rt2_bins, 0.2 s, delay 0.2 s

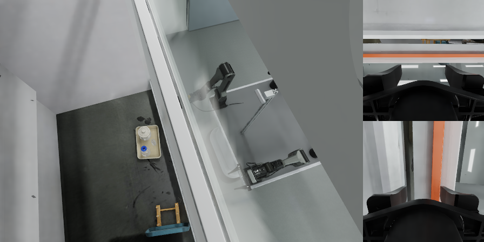R 379 -304 72, 98 -2 -19, 19 0 98, 61. L 185 293 73, 99 -2 -14, 2 100 -1, 86. Camera 522 328 1325, -13 -37 -92, -94 33 0

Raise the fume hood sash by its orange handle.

0 128 128 128 128 128 128 75 128 128 128 128 128 128 0
